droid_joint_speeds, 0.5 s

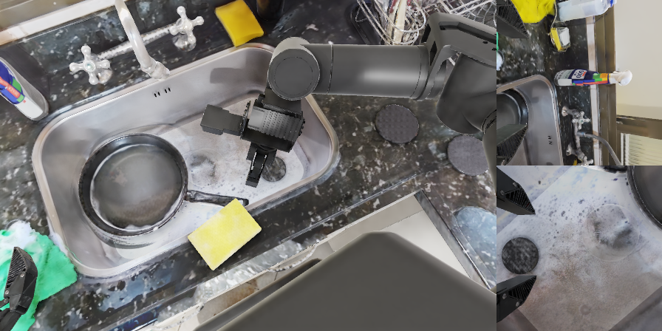R joints -69 -39 80 -97 -112 76 -42, 395 -122 59, 7 8 -99, 75 -67 0, 85. L joints 33 18 52 -157 45 55 -23, 371 337 314, 92 -25 -29, -26 -97 1, 108. Camera 146 24 821, 31 -15 -94, -45 -89 0

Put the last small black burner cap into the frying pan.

[-0.18, -0.01, 0.25, 0.03, 0.04, 0.01, 0.18, 0.22, 0.00, 0.00, 0.00, 0.00, 0.00, 0.00, 0.00, 0.00]
